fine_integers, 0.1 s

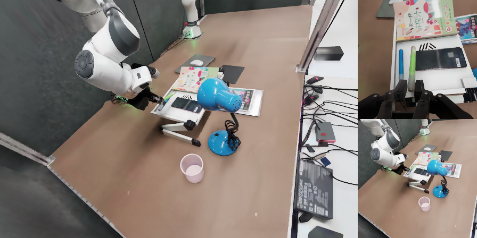R 411 -176 207, -2 53 -85, 99 -7 -8, 15. Camera 826 -547 642, -46 51 -73, 86 47 -21
41136,-17611,20731,-19742,-17938,-4892,1515

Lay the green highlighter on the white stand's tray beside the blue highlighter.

39719,-16087,19153,-18901,-18444,-5763,2
